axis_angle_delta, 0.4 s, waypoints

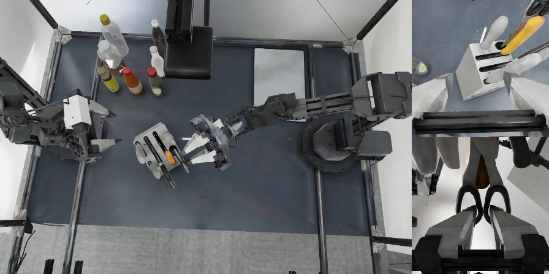R -133 37 319, -56 83 -1, -74 -51 -43, 16. L -72 214 356, 25 -67 -69, -95 -31 -5, 61. Camera -267 -27 1037, 26 1 -96, 5 -100 0

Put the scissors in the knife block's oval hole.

right position: 1.5 0.9 -3.9; rotation: -0.60 0.68 -0.42 0.5; gripper: 0.0
left position: 0.0 0.0 0.0; rotation: -0.93 0.36 -0.06 0.1; gripper: 6.2
